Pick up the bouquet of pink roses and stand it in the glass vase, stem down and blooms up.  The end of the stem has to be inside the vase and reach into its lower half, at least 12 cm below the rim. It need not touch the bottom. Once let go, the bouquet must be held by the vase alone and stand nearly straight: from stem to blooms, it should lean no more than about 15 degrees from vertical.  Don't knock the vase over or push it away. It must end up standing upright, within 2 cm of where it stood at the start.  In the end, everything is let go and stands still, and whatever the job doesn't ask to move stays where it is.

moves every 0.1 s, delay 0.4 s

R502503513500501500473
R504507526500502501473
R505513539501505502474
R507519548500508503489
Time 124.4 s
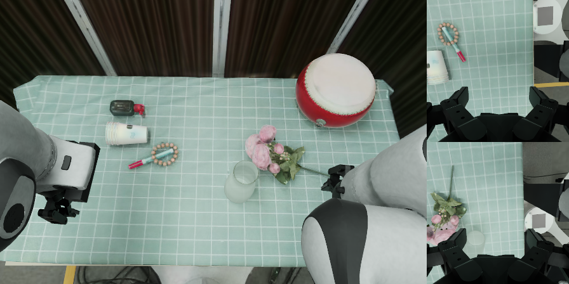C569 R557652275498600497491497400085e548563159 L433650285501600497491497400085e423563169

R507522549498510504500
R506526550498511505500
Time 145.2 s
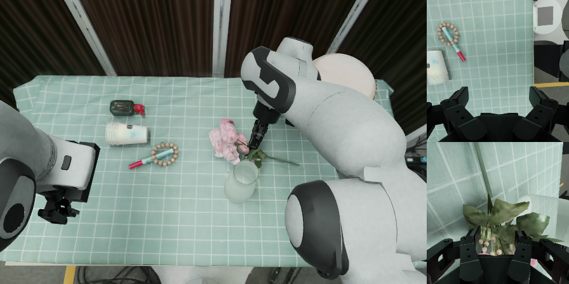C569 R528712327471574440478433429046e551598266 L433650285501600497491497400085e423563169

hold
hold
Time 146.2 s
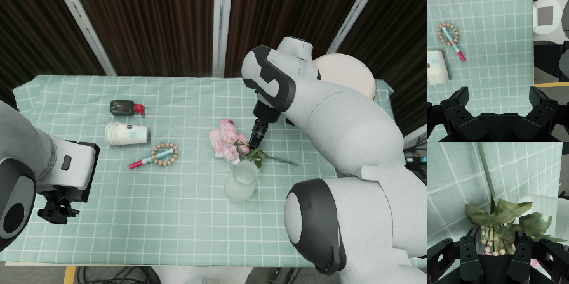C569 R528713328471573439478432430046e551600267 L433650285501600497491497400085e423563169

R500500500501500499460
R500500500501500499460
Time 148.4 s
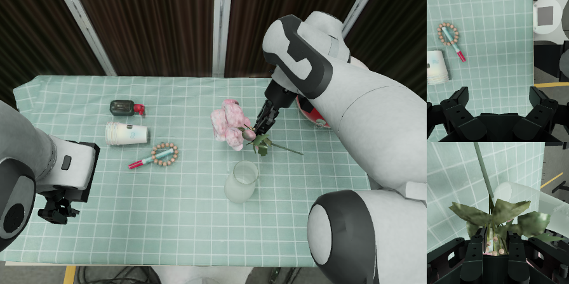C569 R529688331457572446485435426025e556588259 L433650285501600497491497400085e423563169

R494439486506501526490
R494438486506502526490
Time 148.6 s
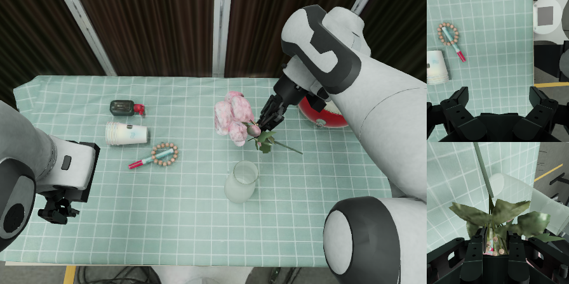C569 R529679330447568449492436424025e559584256 L433650285501600497491497400085e423563169

R494438484506502526490
R494438483506502527490
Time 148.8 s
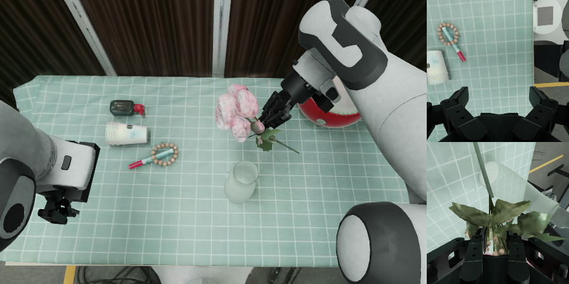C569 R528672330438561451499437422025e561582254 L433650285501600497491497400085e423563169

R495439482507502526490
R495440481507502526490
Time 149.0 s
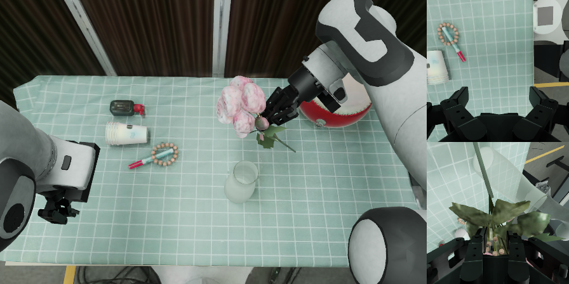C569 R528664329430554454505439421025e564580251 L433650285501600497491497400085e423563169

R495456483505501519490
R496471486503500512490
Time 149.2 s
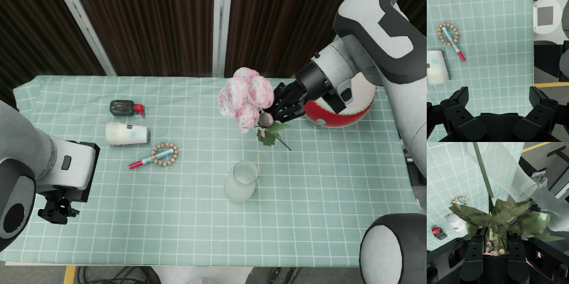C569 R528656328423547456511443419025e565578249 L433650285501600497491497400085e423563169

R495483489502499507490
R494488491502499505490
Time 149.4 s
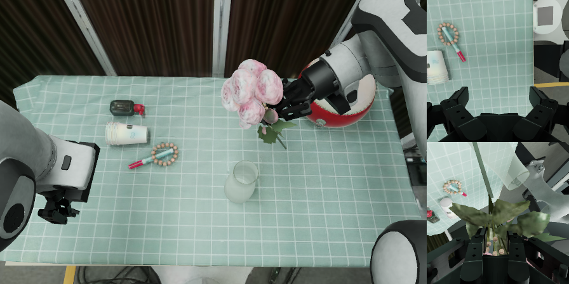C569 R527648327417538459517447417024e567577247 L433650285501600497491497400085e423563169

R494488492501499504490
R496488493501499504490
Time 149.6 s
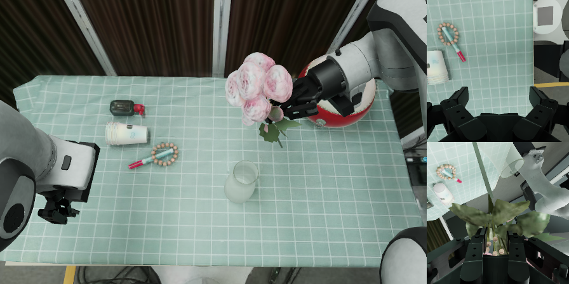C569 R528643326414532461520450416024e568575245 L433650285501600497491497400085e423563169

R497488493501499504490
R497488493501500504490
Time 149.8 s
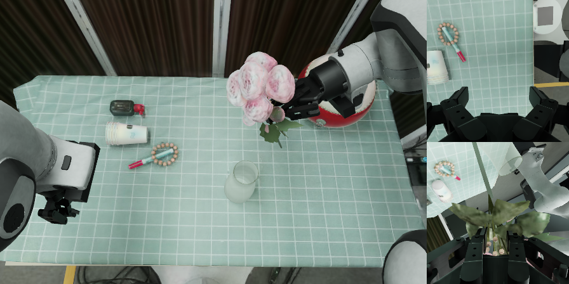C569 R527642325413530461521451415024e568575244 L433650285501600497491497400085e423563169

R497488493501500504490
R496472489503501511490
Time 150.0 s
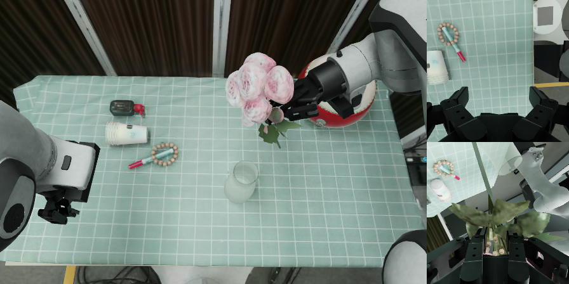C569 R527642325413530461521451416024e568575244 L433650285501600497491497400085e423563169

R496456485504502518490
R496442477505503524490
R497436471506503527490
R496438460507504527490
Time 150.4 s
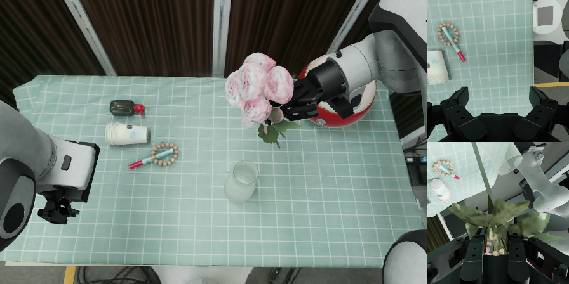C569 R527642325413529461522451415024e568575244 L433650285501600497491497400085e423563169

R493443450507504527490
R491464444505503522490
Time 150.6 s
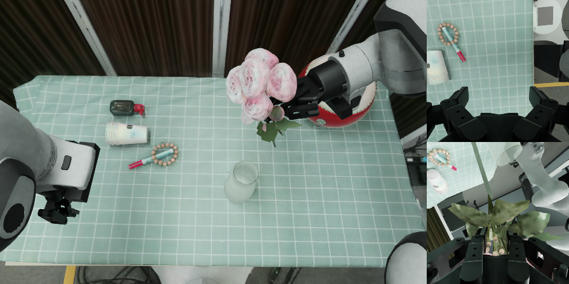C569 R526637324410522462525454415024e569574243 L433650285501600497491497400085e423563169

R490484441504503518490
R491494455503502512490
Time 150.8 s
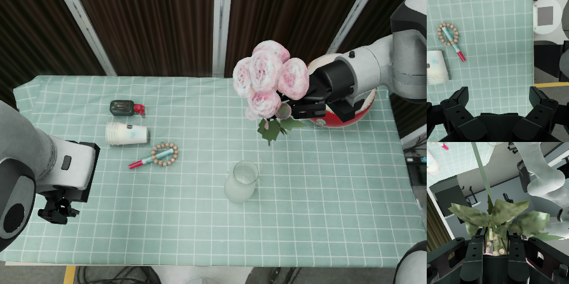C569 R526629321407511464529459413024e569572240 L433650285501600497491497400085e423563169

R492504469502502509490
R494509480502502506490
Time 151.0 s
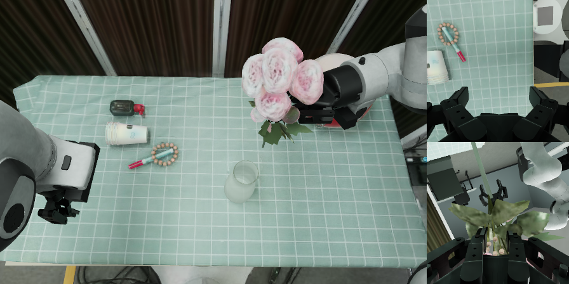C569 R526622316406500466532466412024e569569236 L433650285501600497491497400085e423563169

R496515488502501505490
R497520492502501503490
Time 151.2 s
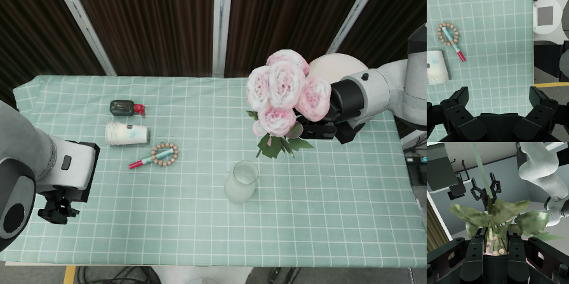C569 R525621308406494466534469411024e568567232 L433650285501600497491497400085e423563169

R497530495
R497540495
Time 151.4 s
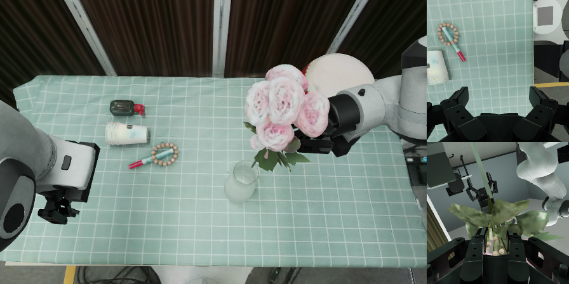C569 R524623304406491467535470411024e567566230 L433650285501600497491497400085e423563169

R497534496
R496537496
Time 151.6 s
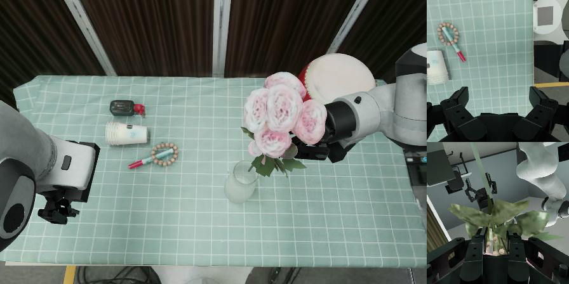C569 R523625302406489467534471411024e567566230 L433650285501600497491497400085e423563169

R495539496502498502490
R494544496502498501490
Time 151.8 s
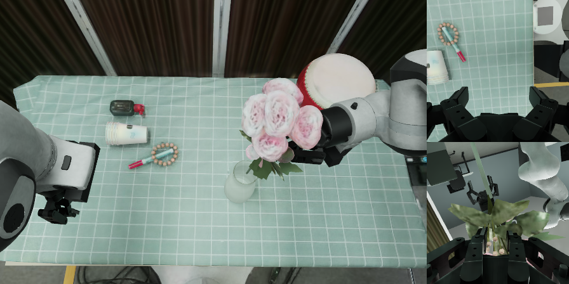C569 R523630302406489469533471410024e568566231 L433650285501600497491497400085e423563169

R493544496502498501490
R494540496502498502490
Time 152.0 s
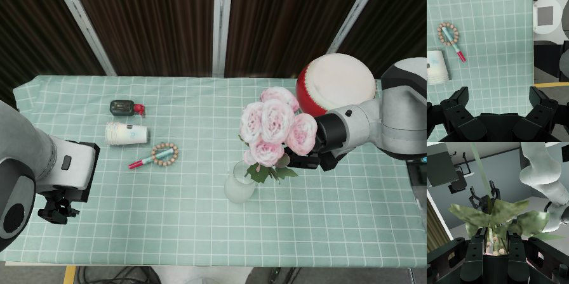C569 R522635302405489469533471410024e569568233 L433650285501600497491497400085e423563169

R495534496502498502490
R497527496502498501490
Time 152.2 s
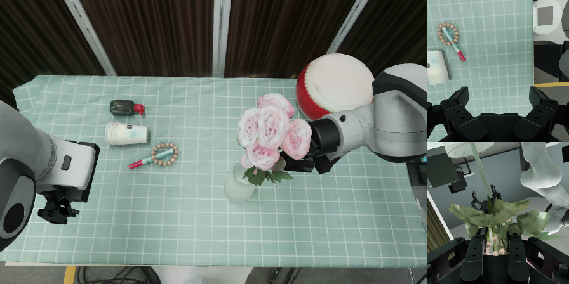C569 R522641301405489469532471410024e570570236 L433650285501600497491497400085e423563169

R499519497502498501490
R499514498503498501490
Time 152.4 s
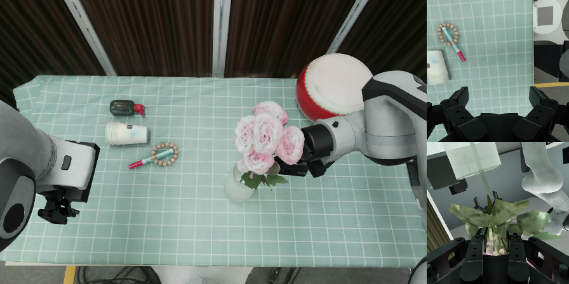C569 R521648301405489470532471410024e571572239 L433650285501600497491497400085e423563169

R500511498503498500490
R499511499503497500490
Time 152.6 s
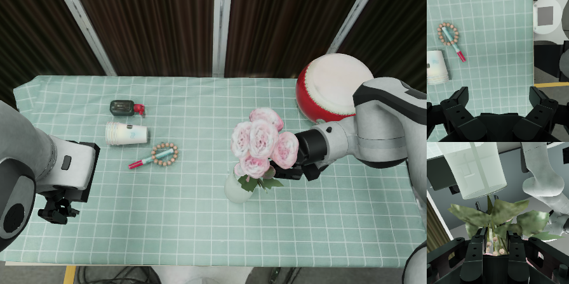C569 R520653301405488470532470410024e572574242 L433650285501600497491497400085e423563169

R499511499503497500490
R499511499503497501490
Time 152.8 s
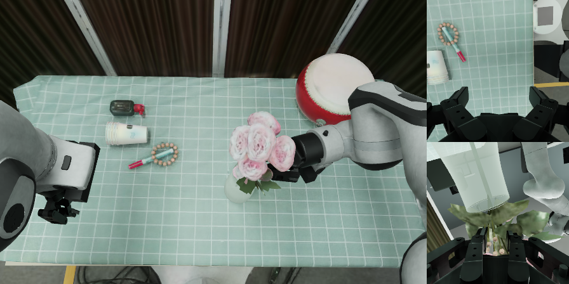C569 R519657300405488470532470410024e573576243 L433650285501600497491497400085e423563169

R500511499503498501490
R500511499502498501490
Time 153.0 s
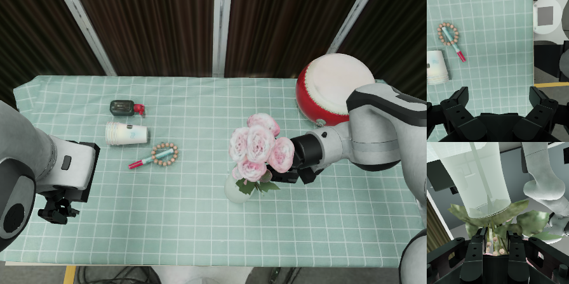C569 R519658300405488470532470410024e573576244 L433650285501600497491497400085e423563169

R501508500502498501490
R501505500502497501490
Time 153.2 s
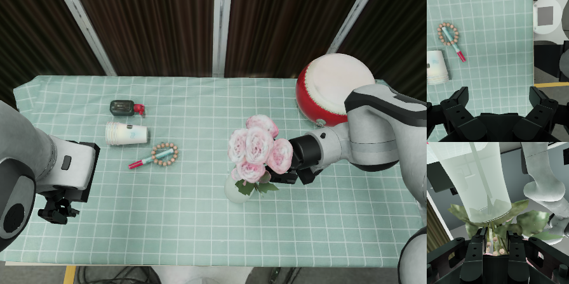C569 R519659300405488470532470410024e573577244 L433650285501600497491497400085e423563169

R502503500503497501490
R502501500503497500490
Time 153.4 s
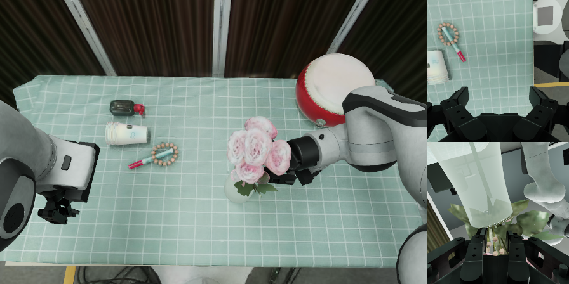C569 R518661300405488470532471410024e573577245 L433650285501600497491497400085e423563169

R502501501503497500490
R502501501503497500490
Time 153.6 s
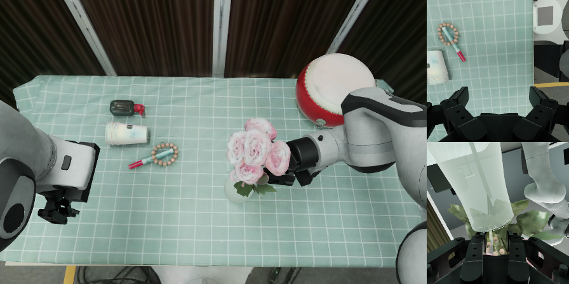C569 R518662300405488470532470410024e574578246 L433650285501600497491497400085e423563169

R502501501503497500490
R502501501503497500490
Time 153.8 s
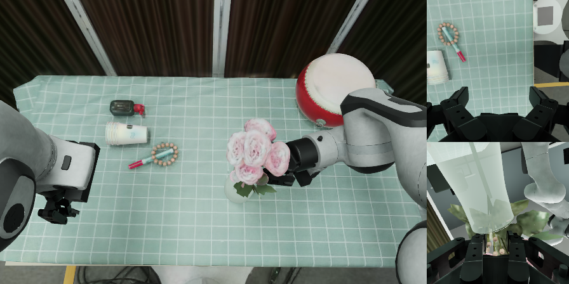C569 R518662300405488470532470410024e574578246 L433650285501600497491497400085e423563169

R502501500503498500490
hold
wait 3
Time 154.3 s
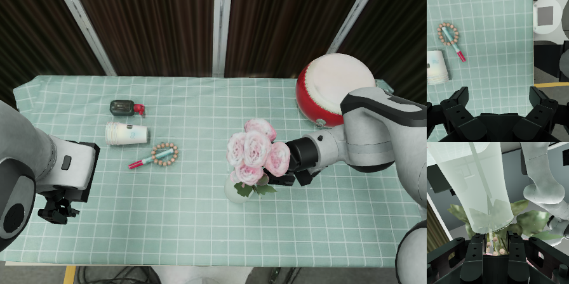C569 R518662300406489469533471410024e574578246 L433650285501600497491497400085e423563169

hold
hold
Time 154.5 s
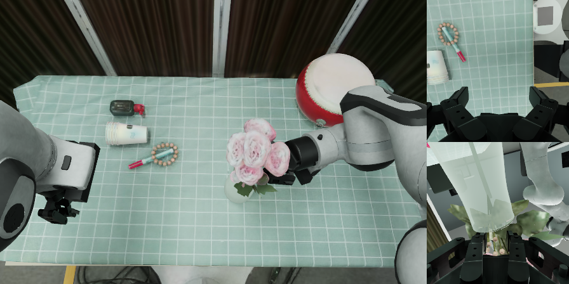C569 R518662300406489469533472410024e574578246 L433650285501600497491497400085e423563169

hold
hold
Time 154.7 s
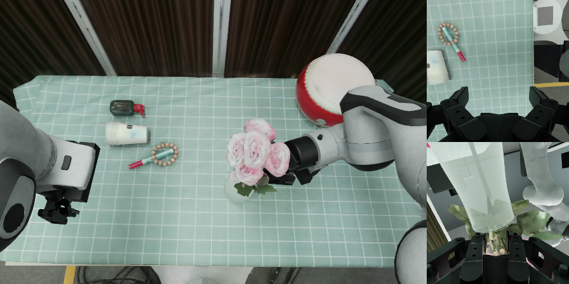C569 R518662300406489468533472410024e574578246 L433650285501600497491497400085e423563169

R500498500
R500497499
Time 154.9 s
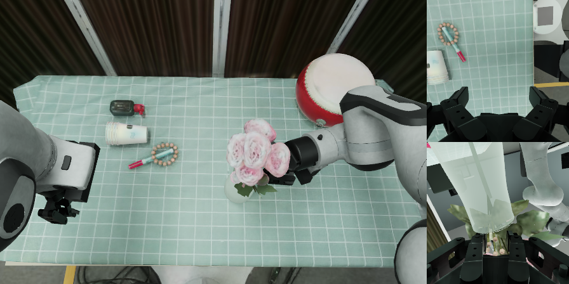C569 R519663300406489468533473410024e574578246 L433650285501600497491497400085e423563169

R500498499
R500498499
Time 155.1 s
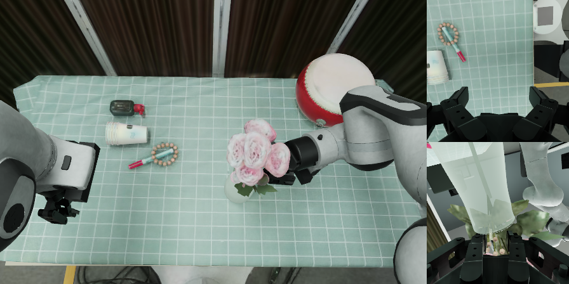C569 R519663300406489468533473410024e574579246 L433650285501600497491497400085e423563169

R500498499
R501496500
R502493500
R502493501
R502494501
R502495501499500500514
R502496500499500500507
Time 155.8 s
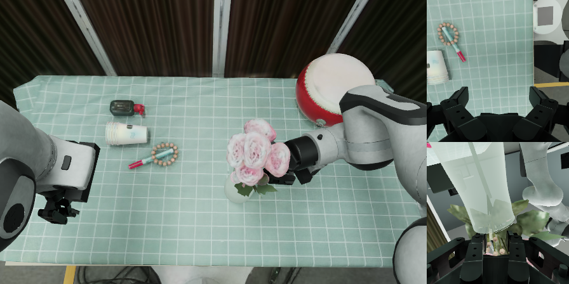C569 R519663300406489468534473410024e574579246 L433650285501600497491497400085e423563169

R503497500499500500509
R503497500
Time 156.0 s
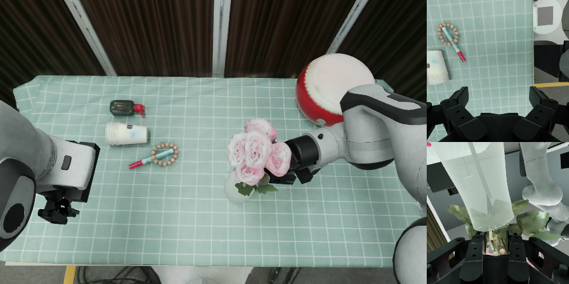C569 R519662300406489468534473410024e574579246 L433650285501600497491497400085e423563169

R503497500499500500506
R504497501
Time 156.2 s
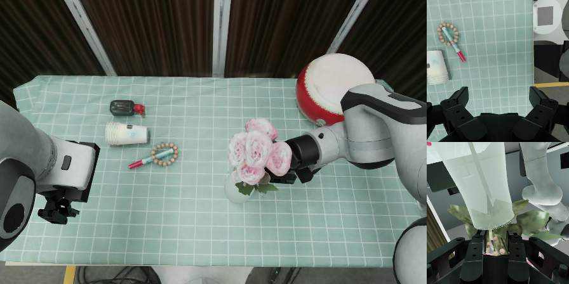C569 R519662300406489468534473410026e574579246 L433650285501600497491497400085e423563169

R504498501499500500505
R504498501
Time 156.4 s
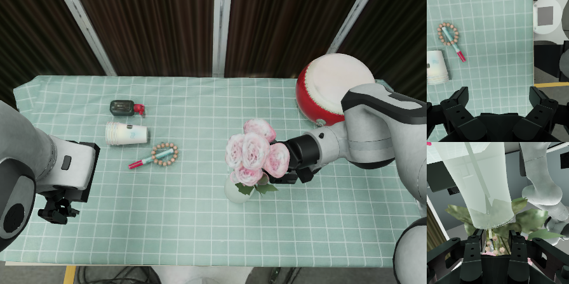C569 R519662300406489468534474410032e574579246 L433650285501600497491497400085e423563169

R505498501499500500505
R505498501498500500505
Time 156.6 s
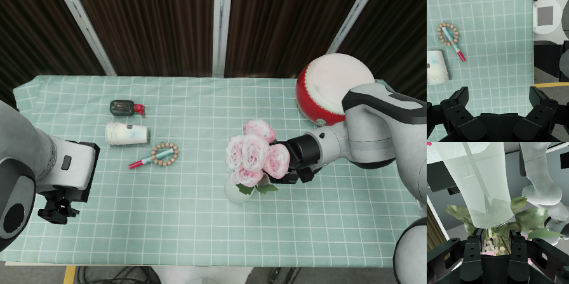C569 R520662300406489468534474410035e574579246 L433650285501600497491497400085e423563169

R506498501498500500506
R507498502
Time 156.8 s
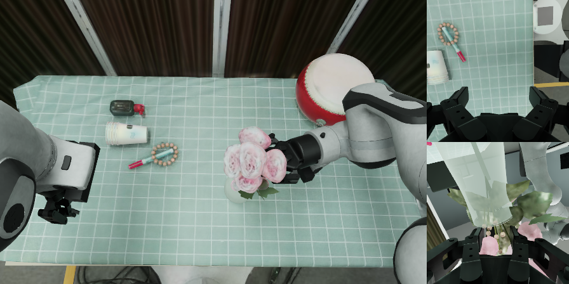C569 R520661301406489468534474410037e574579246 L433650285501600497491497400085e423563169

R508498502498500500506
R509498503498500501505
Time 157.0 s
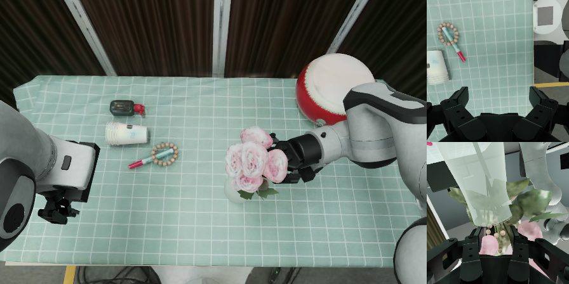C569 R520661301406489468534474410040e574579246 L433650285501600497491497400085e423563169

R512499504498500501505
R514500505
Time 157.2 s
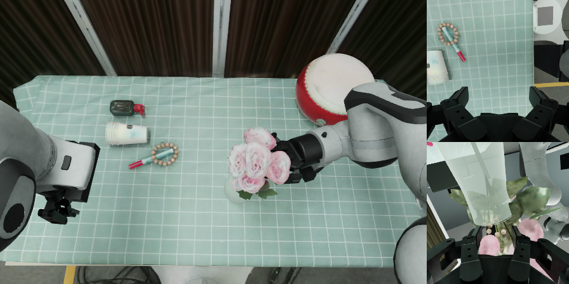C569 R521661301406489468534474410043e574579246 L433650285501600497491497400085e423563169

R517503506
R518506506
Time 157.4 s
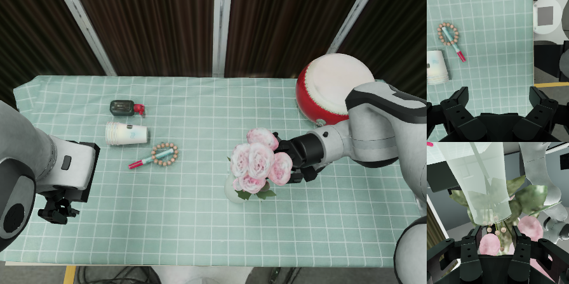C569 R522662301406489467534474410046e574579247 L433650285501600497491497400085e423563169

R519509507
R520510507
